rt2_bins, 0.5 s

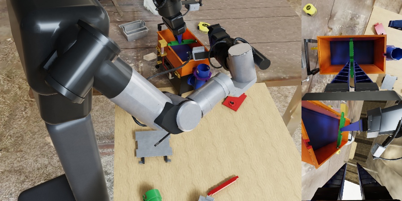R 518 17 275, 21 95 -24, -17 27 95, 34. L 442 96 211, 36 -2 -93, -6 -100 0, 12. Camera -108 -718 895, 32 61 -73, 89 -46 0

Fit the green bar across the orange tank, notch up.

0 128 128 128 128 128 128 171 129 128 128 127 125 128 255
